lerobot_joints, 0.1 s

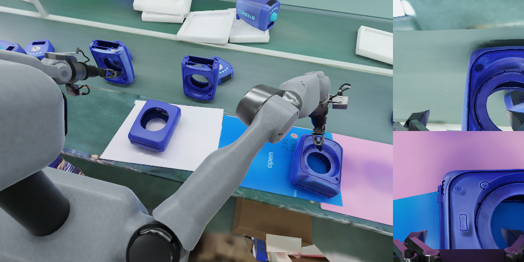R joints -128 -61 18 44 -125 -6 59, 534 -686 87, -10 -49 -87, -98 17 1, 87. L joints 100 55 -38 -104 35 6 5, 643 274 148, 75 -15 -64, 12 99 -9, 87. Camera -21 -282 860, 52 12 -84, 24 -97 1
{"right_j1.pos": -128.1, "right_j2.pos": -60.8, "right_j3.pos": 17.9, "right_j4.pos": 44.1, "right_j5.pos": -124.9, "right_j6.pos": -6.1, "right_j7.pos": 59.1, "right_grip.pos": 99, "left_j1.pos": 100.3, "left_j2.pos": 55.0, "left_j3.pos": -38.2, "left_j4.pos": -103.7, "left_j5.pos": 34.9, "left_j6.pos": 6.2, "left_j7.pos": 4.5, "left_grip.pos": 100}

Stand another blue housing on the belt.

{"right_j1.pos": -130.8, "right_j2.pos": -59.8, "right_j3.pos": 18.4, "right_j4.pos": 42.1, "right_j5.pos": -124.6, "right_j6.pos": -6.6, "right_j7.pos": 58.0, "right_grip.pos": 98, "left_j1.pos": 100.3, "left_j2.pos": 55.0, "left_j3.pos": -38.2, "left_j4.pos": -103.7, "left_j5.pos": 34.9, "left_j6.pos": 6.2, "left_j7.pos": 4.5, "left_grip.pos": 100}
